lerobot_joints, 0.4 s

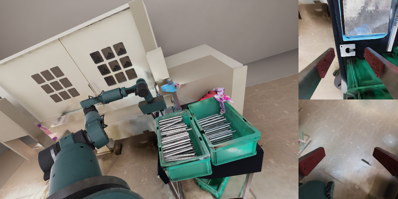R joints 118 -89 73 75 -9 -52 -158, 562 -413 -190, 50 -3 -87, -1 -100 2, 86. L joints -107 -14 96 -115 -65 81 -79, 540 646 99, 11 9 -99, 79 -61 4, 50. Base. Head 58 44. Camera 285 39 644, 32 79 -52, 78 -53 -33
{"right_j1.pos": 117.8, "right_j2.pos": -88.5, "right_j3.pos": 72.9, "right_j4.pos": 75.2, "right_j5.pos": -9.2, "right_j6.pos": -51.6, "right_j7.pos": -157.9, "right_grip.pos": 100, "left_j1.pos": -106.5, "left_j2.pos": -13.9, "left_j3.pos": 95.8, "left_j4.pos": -115.4, "left_j5.pos": -64.8, "left_j6.pos": 81.5, "left_j7.pos": -79.5, "left_grip.pos": 59, "forward.pos": 0.0, "left.pos": 0.0, "turn_left.pos": 0.0, "pan.pos": 58.1, "tilt.pos": 43.5}

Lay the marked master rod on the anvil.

{"right_j1.pos": 117.8, "right_j2.pos": -88.5, "right_j3.pos": 72.9, "right_j4.pos": 75.1, "right_j5.pos": -9.2, "right_j6.pos": -51.6, "right_j7.pos": -157.9, "right_grip.pos": 100, "left_j1.pos": -123.6, "left_j2.pos": -23.2, "left_j3.pos": 115.5, "left_j4.pos": -110.3, "left_j5.pos": -58.2, "left_j6.pos": 71.4, "left_j7.pos": -86.3, "left_grip.pos": 58, "forward.pos": 0.0, "left.pos": 0.0, "turn_left.pos": 0.1, "pan.pos": 58.1, "tilt.pos": 43.5}
